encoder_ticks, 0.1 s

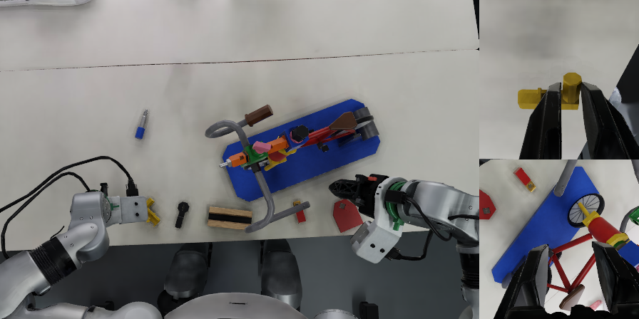R joints -139 -100 127 0 21 -62 60, 223 -165 212, 15 47 -87, 28 82 49, 33. L joints -51 93 -66 -38 -4 58 -65, 176 276 50, -5 21 -98, -99 -15 2, 12. Camera 176 -7 862, 15 2 -99, 3 -100 -1
462,911,3495,2047,2282,1342,2731,33,1466,3109,1296,1610,2005,2709,1312,12

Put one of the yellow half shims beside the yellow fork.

462,911,3495,2047,2282,1342,2731,34,1406,3108,1399,1638,1912,2681,1305,0
